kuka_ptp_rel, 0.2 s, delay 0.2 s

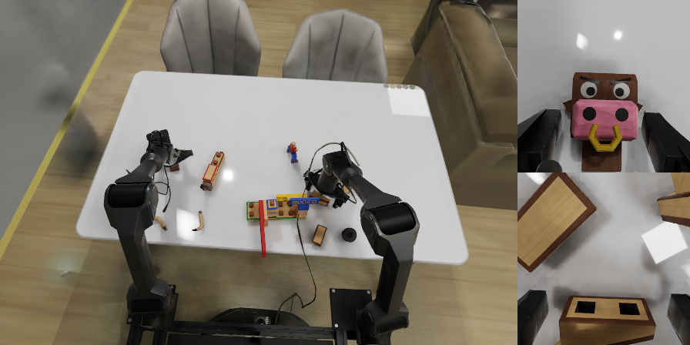R joints 18 117 -83 0 55 56, 375 -167 25, 1 0 -100, -56 -83 -1, 87. L joints 6 124 -81 13 27 -27, 478 362 27, 45 16 -88, 32 -95 0, 58. Camera -101 13 960, 51 4 -86, 7 -100 0

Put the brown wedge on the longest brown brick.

R: PTP_REL {A1 -0.20, A2 -0.05, A3 -0.03, A4 0.20, A5 0.13, A6 -0.29}
R: GRIP(45.8)
L: PTP_REL {A1 -0.12, A2 0.15, A3 -0.45, A4 0.32, A5 0.60, A6 -0.56}
L: GRIP(16.7)
